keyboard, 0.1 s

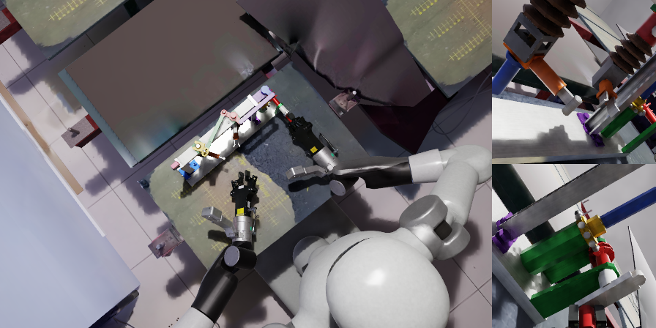R 140 1269 244, -65 0 76, 38 -87 32, 12. L -4 1277 67, 3 30 95, 77 -61 17, 18. Camera 1302, 0 100 8, 100 0 0

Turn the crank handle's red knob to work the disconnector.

R> a4 r2 s4 x12 L> x1
